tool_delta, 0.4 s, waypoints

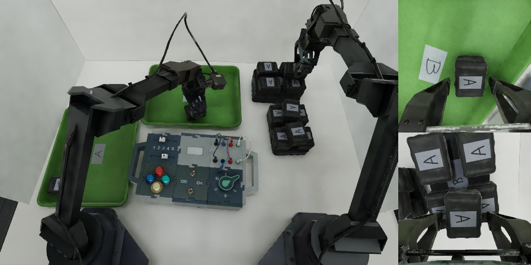R 324 609 548, -1 100 1, 19 0 98, 66. L -35 706 449, 0 100 0, 33 0 -94, 66. Camera 746, -2 90 44, 100 2 0

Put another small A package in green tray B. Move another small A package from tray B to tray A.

R499498506501500500501 L501500508500499501501
